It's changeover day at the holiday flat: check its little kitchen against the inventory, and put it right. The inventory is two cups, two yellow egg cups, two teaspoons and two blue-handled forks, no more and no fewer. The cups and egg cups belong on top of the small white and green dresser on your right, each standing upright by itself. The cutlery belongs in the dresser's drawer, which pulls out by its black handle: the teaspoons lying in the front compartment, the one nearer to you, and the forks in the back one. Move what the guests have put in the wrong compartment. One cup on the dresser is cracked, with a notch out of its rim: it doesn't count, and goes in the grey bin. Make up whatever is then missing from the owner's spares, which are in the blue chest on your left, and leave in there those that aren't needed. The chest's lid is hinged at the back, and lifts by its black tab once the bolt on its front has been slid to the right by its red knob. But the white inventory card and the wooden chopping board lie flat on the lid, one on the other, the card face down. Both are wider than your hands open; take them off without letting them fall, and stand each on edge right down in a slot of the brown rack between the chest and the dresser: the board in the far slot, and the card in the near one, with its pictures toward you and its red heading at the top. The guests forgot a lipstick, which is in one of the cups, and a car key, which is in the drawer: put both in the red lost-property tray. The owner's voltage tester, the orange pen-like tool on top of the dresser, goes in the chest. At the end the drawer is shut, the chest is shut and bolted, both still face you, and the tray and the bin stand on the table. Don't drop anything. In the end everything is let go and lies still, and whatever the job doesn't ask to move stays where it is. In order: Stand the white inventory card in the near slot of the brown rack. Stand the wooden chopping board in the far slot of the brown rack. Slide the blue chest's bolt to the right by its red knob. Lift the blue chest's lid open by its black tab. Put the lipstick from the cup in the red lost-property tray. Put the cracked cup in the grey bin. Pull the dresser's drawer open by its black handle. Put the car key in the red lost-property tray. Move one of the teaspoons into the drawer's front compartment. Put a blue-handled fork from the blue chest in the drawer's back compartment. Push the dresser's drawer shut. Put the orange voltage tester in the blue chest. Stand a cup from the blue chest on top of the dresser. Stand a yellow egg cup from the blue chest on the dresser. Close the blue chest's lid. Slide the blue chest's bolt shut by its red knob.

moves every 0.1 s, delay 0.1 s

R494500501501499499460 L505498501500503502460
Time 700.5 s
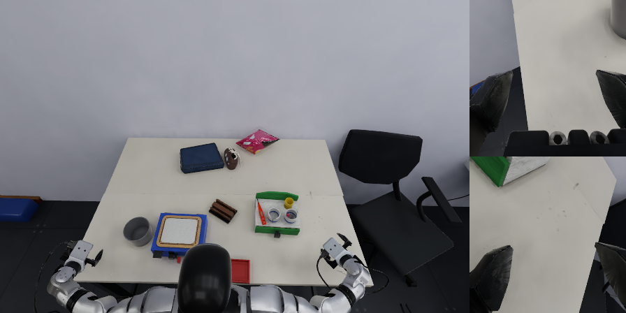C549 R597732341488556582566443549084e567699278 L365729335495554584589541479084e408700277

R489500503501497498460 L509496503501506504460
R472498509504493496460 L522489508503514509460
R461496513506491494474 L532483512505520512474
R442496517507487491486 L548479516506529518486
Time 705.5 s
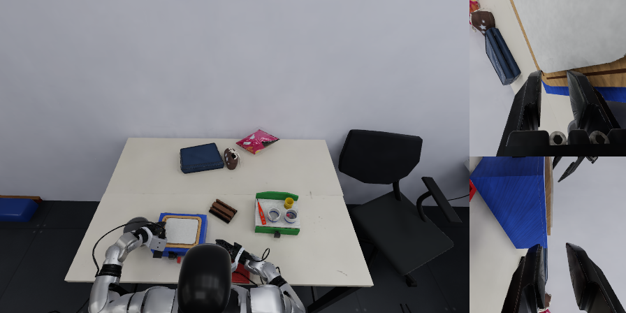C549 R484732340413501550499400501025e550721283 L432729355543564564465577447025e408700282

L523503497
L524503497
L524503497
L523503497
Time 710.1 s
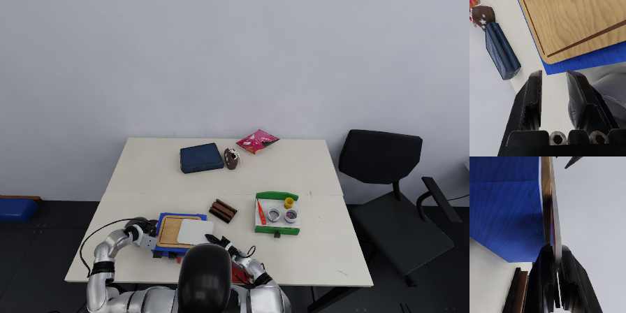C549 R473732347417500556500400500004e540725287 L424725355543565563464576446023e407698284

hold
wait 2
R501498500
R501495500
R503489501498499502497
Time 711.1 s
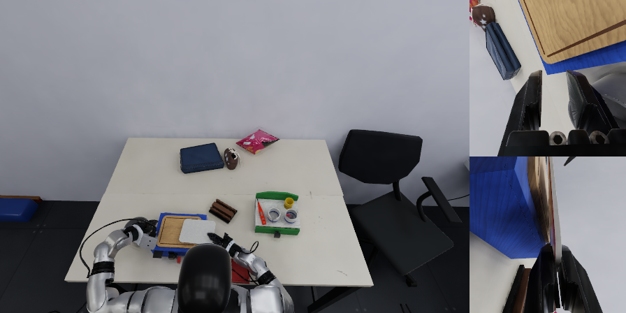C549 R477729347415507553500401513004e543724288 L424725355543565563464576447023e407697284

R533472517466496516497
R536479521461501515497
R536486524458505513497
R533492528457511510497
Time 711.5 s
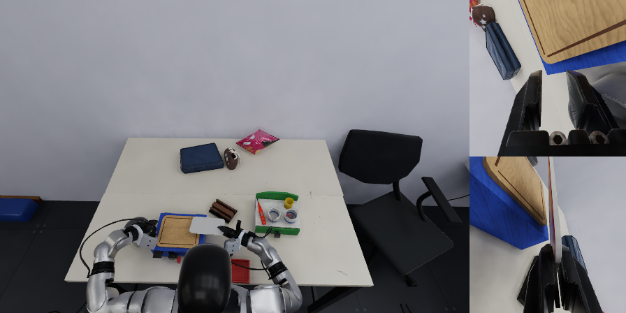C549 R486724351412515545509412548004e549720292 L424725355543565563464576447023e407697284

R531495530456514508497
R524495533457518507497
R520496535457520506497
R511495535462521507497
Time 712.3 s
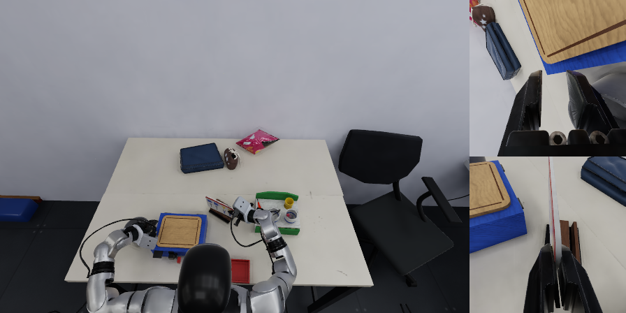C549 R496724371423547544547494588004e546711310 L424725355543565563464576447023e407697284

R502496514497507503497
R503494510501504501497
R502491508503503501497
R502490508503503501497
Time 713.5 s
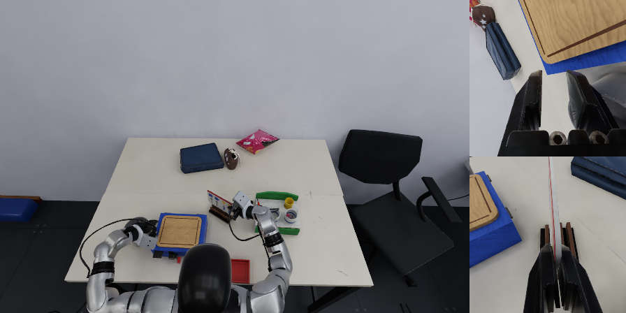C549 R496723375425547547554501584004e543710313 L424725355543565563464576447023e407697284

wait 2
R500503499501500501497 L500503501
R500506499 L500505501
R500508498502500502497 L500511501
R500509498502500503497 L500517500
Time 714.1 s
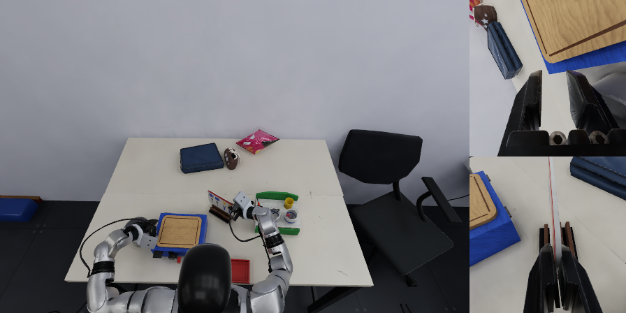C549 R496724375425546548554501584004e543711312 L424725355543564564464577447024e407698284

R500508499 L500517500
R500506500 L499516500
R499509500 L500513500
R500514499 L500510500
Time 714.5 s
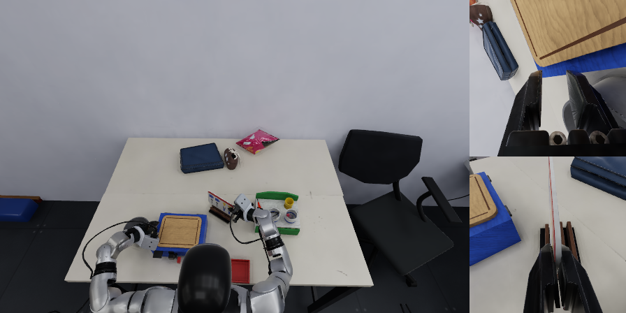C549 R496726374424542549554501584004e543713311 L424730356543564564464577447024e408700284

R499517499 L502506499
R499517499 L504505499
R499516499 L509504499
R499516499 L511503499
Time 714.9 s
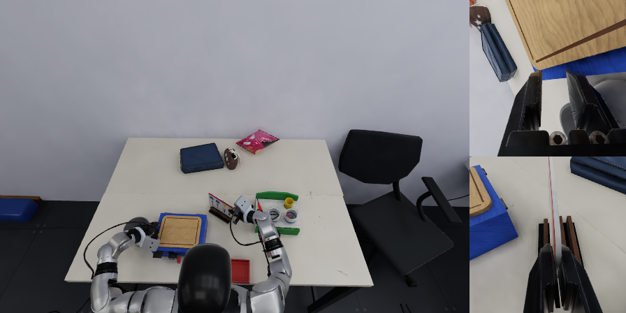C549 R497730375424542549555501584004e542714309 L425731355543564563464577447024e408701284

R498513499 L515503499
R498510498 L519502499
R499507498 L523502498
R499505498 L524502498
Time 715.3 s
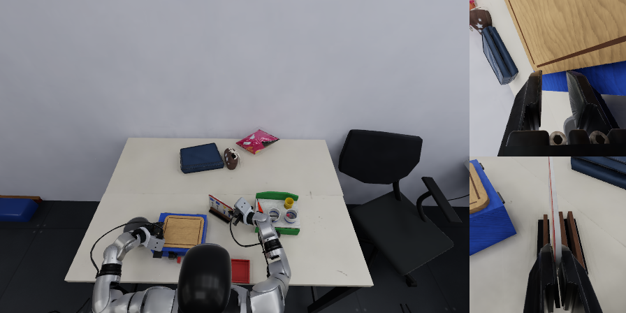C549 R496733375424542549554501584004e542715309 L430731355543564564464577447023e409703283

R499504498 L523502498
R498504498 L522503499
R498504498 L517503498
R499503499 L513504498
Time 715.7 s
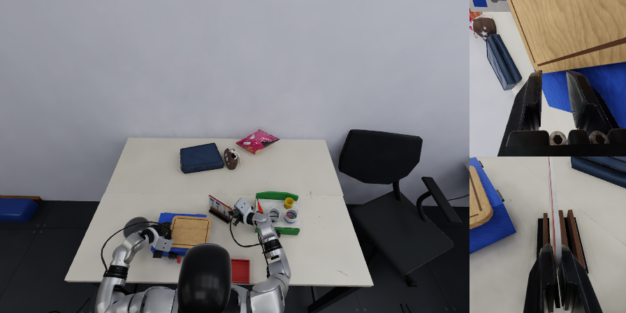C549 R496734375424543549554500584004e542715309 L438731355543564564464577447023e410705283

R499502499 L508503499
R499502499 L505503499
R500502499 L503503499
R500502499 L503503499
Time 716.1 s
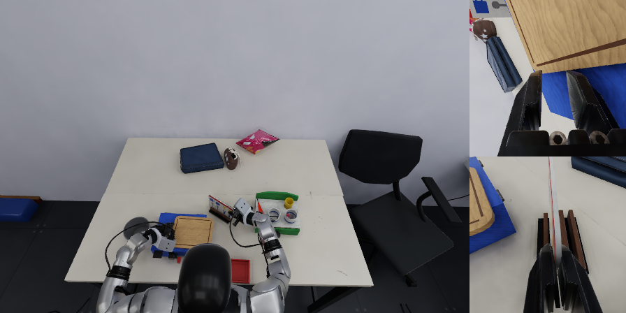C549 R496734375424542549554500584004e542715309 L439731355543564564464577447023e410706283

L503503499
L502503499
L502502500
L501502500
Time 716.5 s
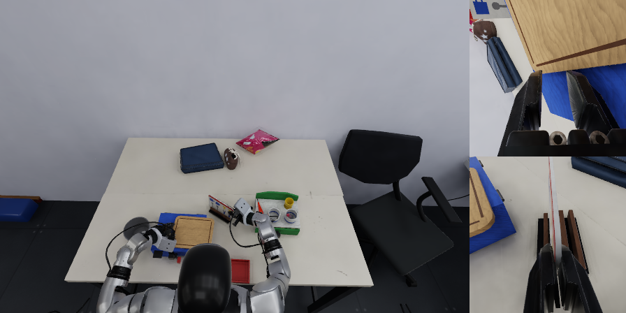C549 R496734375424542549554500584004e542715309 L440731355543564564464577447023e410706283

L500502499
L500502499
hold
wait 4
R500501500500500500522 L498499499
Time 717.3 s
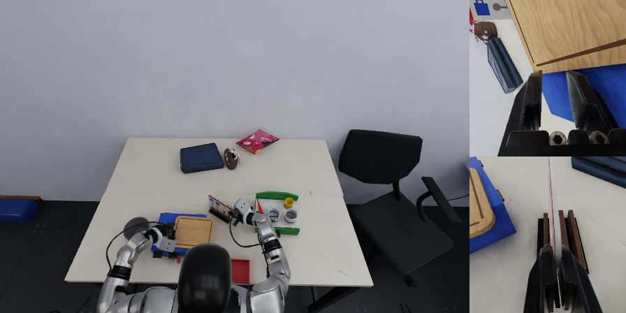C549 R496734375424542549554500584004e542715309 L440731355543564564464577447023e410706283

R500501500500500500522 L497497499
R500497501501500500515 L494491498
R500493503 L491485497501500499500
R502492501 L496479490504501498500
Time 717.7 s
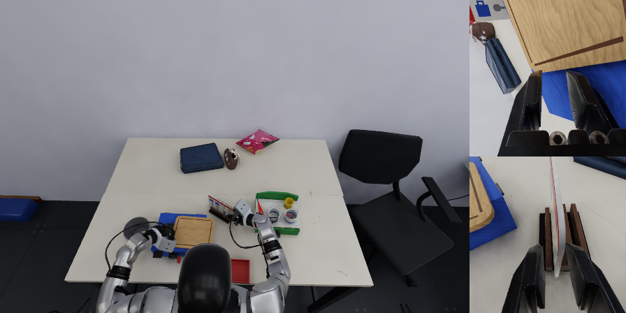C549 R496736374424544548555502584024e542715308 L439731354543566562463575446023e410706282

R504492500 L504472484508502496500
R510490495 L517473472510502490500
R516491491 L526475464511501484500
R519489487503501497500 L529482457508499475500
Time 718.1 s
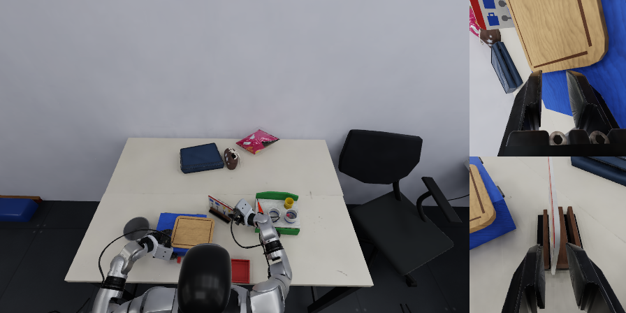C549 R499734373425544549555500584024e543715307 L441728344548561563469579447023e411705272

R519487485506501494500 L529486454506499469500
R516489485513503486500 L524493454502497462500
R514492487518504480500 L519498455499496458500
R508494489527504474500 L512503460495493455500
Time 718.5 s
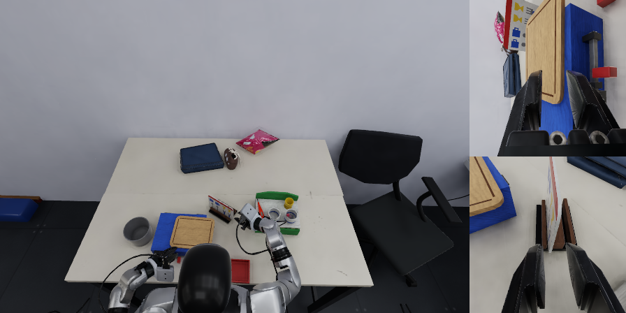C549 R505731368431547555556487582024e549715301 L449727327563537568505585448023e420709254

R505496490532503470500 L509506462492491454500
R499494490537499471500 L503507469490487455500
R496491489539496472500 L499508473489485456500
R487491484540491476500 L495510483486481459500
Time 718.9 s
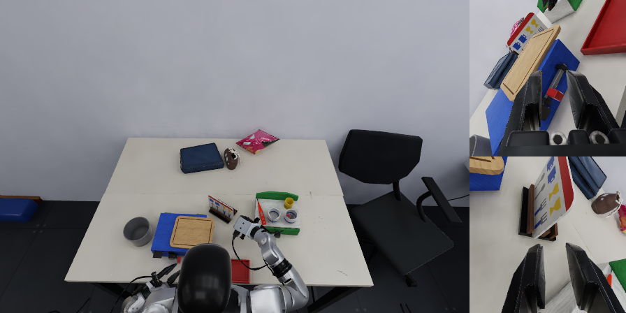C549 R507730364449544574545440567024e554716293 L451730315567510574552564444023e429709245

R481491479541486478500 L492512490483478462500
R472496471540479482500 L490515502480475468500
R466502465537474485500 L489518511477474472500
R463510462531470490500 L492517516480478479500
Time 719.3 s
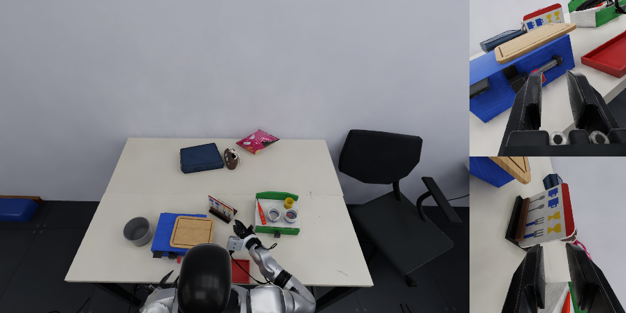C549 R502728358446522581520410538024e557715287 L449734312551501586582529451023e433709242

R462515462527468492500 L495515516483482484500
R468518468519472495500 L498511512488488490500
R474519473513476497500 L500507508493493494500
R482515483506485499500 L501504503496497497500
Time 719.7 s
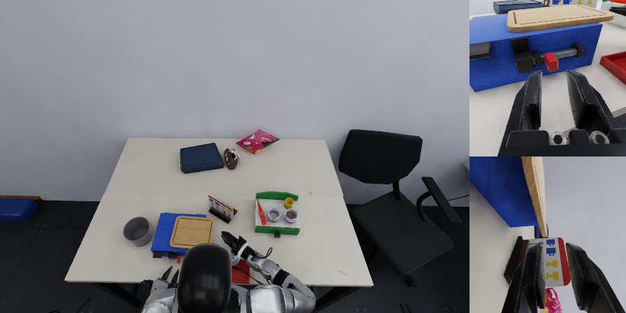C549 R489730347420501560502400504024e556714290 L446740318531512594595502469023e436709240

R489511490502492499500 L501502500498498498500
R495506495500497499500
R499504498
R500502499 L502499499
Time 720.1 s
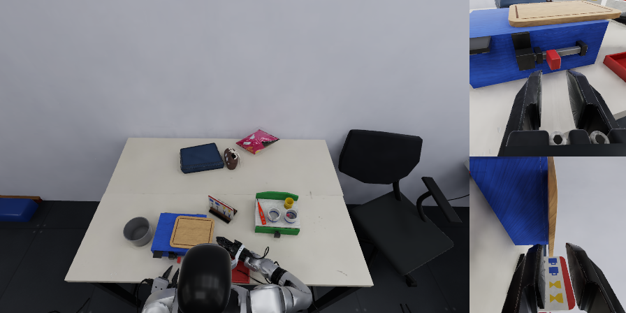C549 R485733344414500551500400500024e555715292 L446741319529514595596501470023e437709240

R500503499 L502499499
R500502499
R500502499
R501502499
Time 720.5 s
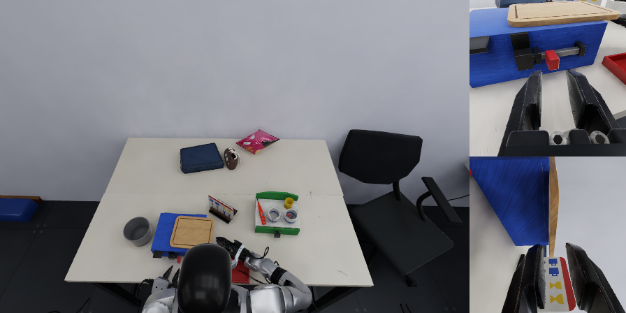C549 R484733343414500550500400499024e554715292 L446741318529514595596500471023e437709240

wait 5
R497500500499501500500 L500501503
R493499501499502501500 L501502506
R485498505 L503502513501500500500
R479498508500503500500 L505503517
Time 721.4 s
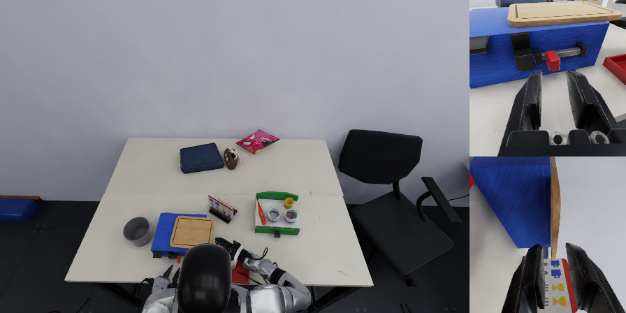C549 R483734343414500550500400501024e554716292 L446741319528514595596499471023e437709241

R478499511 L505503515
R481501513 L505503510
R487501510 L505501505
R492502506 L507500502
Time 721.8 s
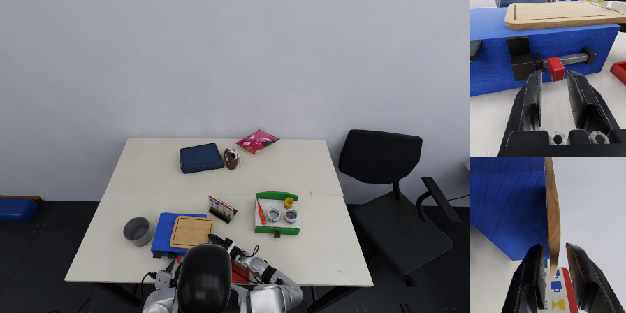C549 R475733347415499553502400502024e548719294 L448742324528513595596499472023e437713243

R497501502 L512500501
R498499502 L516500500
R499498501501500500476 L519499500
R499498501501500500476 L521499500
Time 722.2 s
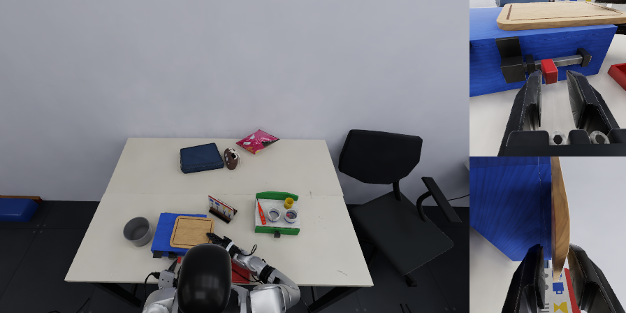C549 R474734348416500554501400502018e547720295 L450742325526514596597499474023e439713243

R499498501501500500489 L518499500
R499500501500500499494 L514499500
R499500500500500499494 L509499500
R499500500500500500494 L506499500
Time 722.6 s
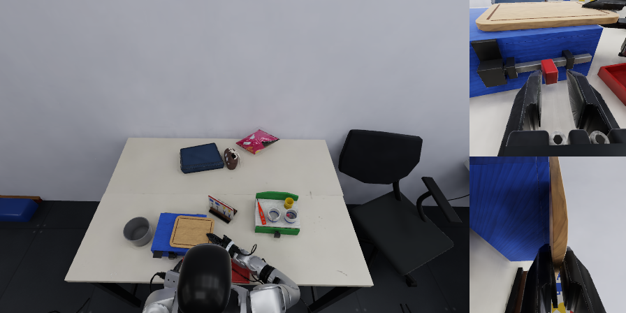C549 R474733348415500553501400501007e546720296 L455742325526514596597499474023e441714243

L504499500
L504499500
L504499500
L504499500
L504499500
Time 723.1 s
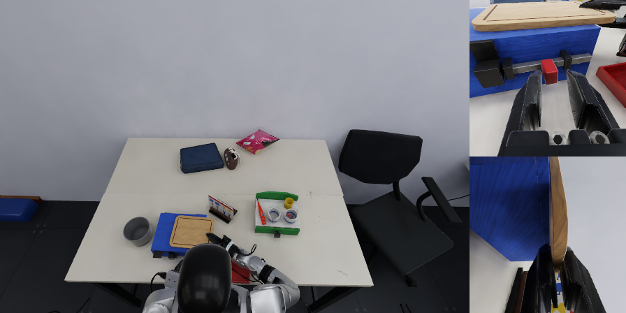C549 R474733348416500554501400501007e546720296 L455742325527514595596499473023e441714243

L502499500
hold
hold
hold
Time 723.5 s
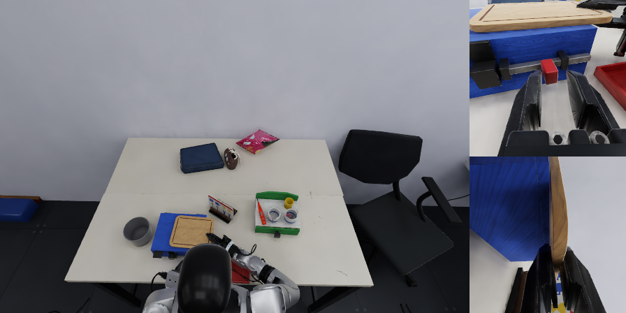C549 R474733348416500554501400501007e547720296 L456742325528514595596500472024e441714243

hold
R500498500
R500495500
R502486501497500500494
R505477503495499501494
R512460507490499504494
R516447511485498507494
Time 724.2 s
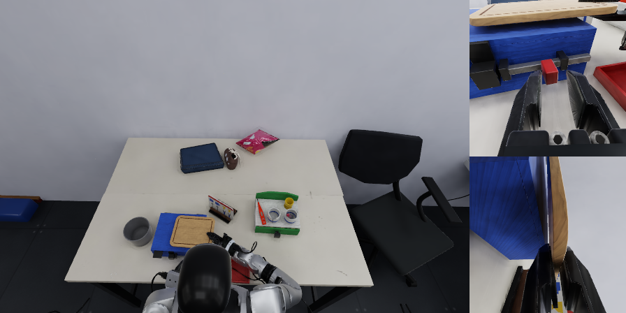C549 R476730348415505553498400507007e549718296 L456742325528514595596500472024e441714243

R522437517477500511494
R526436520471501513494
R530444526465506514494
R532452529462510515494
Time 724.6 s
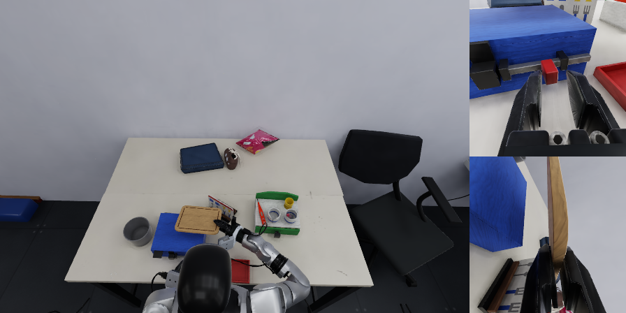C549 R483713355415513551506407535007e554712300 L456742325528514595596500472024e441714243

R532467532458514515494
R533479534457517515494
R531498535456519514494
R531513536455519514494
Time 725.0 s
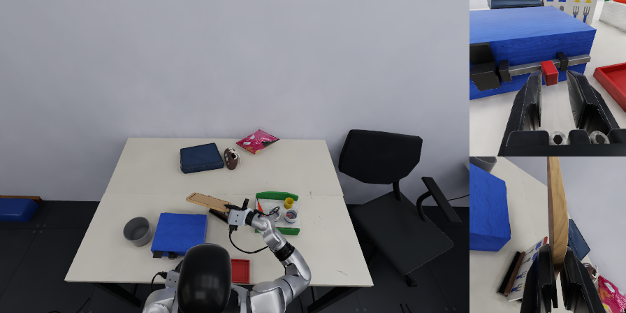C549 R493703365420527554528437572007e555706306 L456742325528513595596500472024e441714243

R526526532458516513494
R523532530461514513494
R517533523470511510494
R513530519477508508494
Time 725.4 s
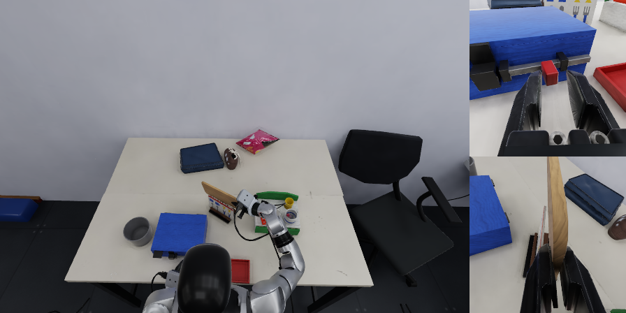C549 R501713375425543551549484586007e551704312 L456742325528513595596500472024e441714243

R508519511488504505494
R505509508495503503494
R503498505
R502495504
